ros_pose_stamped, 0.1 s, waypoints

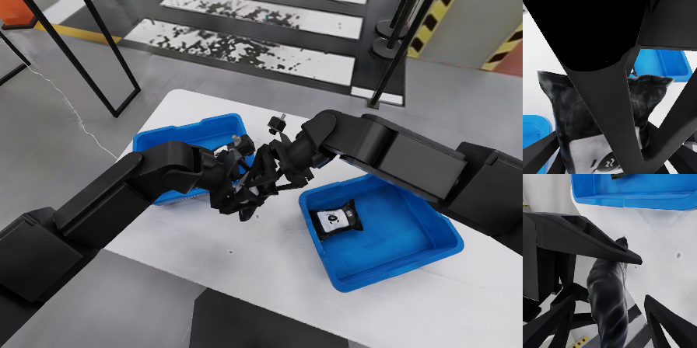R 432 26 180, -26 72 -64, 22 -61 -77, 67. L 432 39 158, 4 -77 -64, -96 -20 19, 68. Base. Camera 217 24 600, 50 0 -87, 0 -100 0
right_pose: {position: {x: 0.4316, y: 0.0256, z: 0.1804}, orientation: {x: -0.893, y: -0.156, z: 0.073, w: 0.416}}
right_gripper: {position: 0.0672}
left_pose: {position: {x: 0.4323, y: 0.0388, z: 0.1585}, orientation: {x: 0.728, y: -0.539, z: 0.267, w: 0.328}}
left_gripper: {position: 0.0677}
base: {forward: 0.0000, left: 0.0000, turn_left: 0.000}

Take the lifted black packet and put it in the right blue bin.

right_pose: {position: {x: 0.4309, y: 0.0254, z: 0.1809}, orientation: {x: -0.891, y: -0.162, z: 0.070, w: 0.418}}
right_gripper: {position: 0.0617}
left_pose: {position: {x: 0.4328, y: 0.0389, z: 0.1589}, orientation: {x: 0.726, y: -0.541, z: 0.268, w: 0.329}}
left_gripper: {position: 0.0304}
